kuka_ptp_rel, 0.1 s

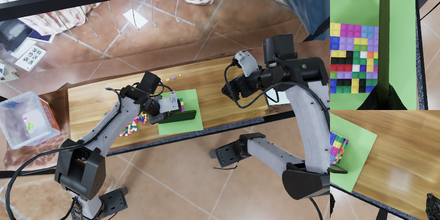R joints -14 64 67 -76 -16 -22, 221 -315 208, 35 20 -91, 19 -97 -14, 94. L joints -47 120 91 -49 32 50, 234 -70 73, -27 -48 -83, -96 23 18, 8. Camera 64 8 811, 26 -10 -96, -36 -93 0

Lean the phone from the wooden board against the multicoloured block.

R: PTP_REL {A1 0.00, A2 0.00, A3 -0.01, A4 0.18, A5 -0.14, A6 0.08}
R: GRIP(94.0)
L: PTP_REL {A1 0.01, A2 -0.06, A3 -0.10, A4 0.03, A5 0.00, A6 0.01}
L: GRIP(0.0)
